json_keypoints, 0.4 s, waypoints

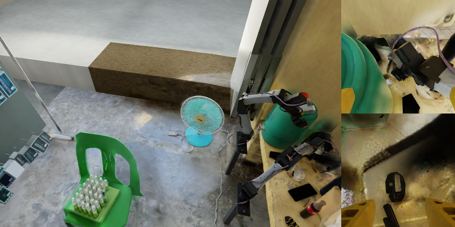R 455 190 43, 37 40 -84, 73 -69 -1, 51. L 272 178 404, 83 1 -56, 0 -100 -2, 94. Camera -363 -806 1328, -15 67 -73, 98 22 0
{"right": {"points": [410.3, 142.3, 143.3, 429.1, 214.4, 42.9, 480.5, 165.8, 42.5]}, "left": {"points": [173.2, 176.5, 472.0, 272.4, 120.6, 403.4, 272.2, 235.0, 405.2]}}

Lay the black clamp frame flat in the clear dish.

{"right": {"points": [418.6, 157.2, 121.6, 435.1, 231.6, 22.3, 488.7, 185.0, 21.7]}, "left": {"points": [173.2, 176.5, 472.1, 272.5, 120.7, 403.6, 272.1, 235.1, 405.4]}}
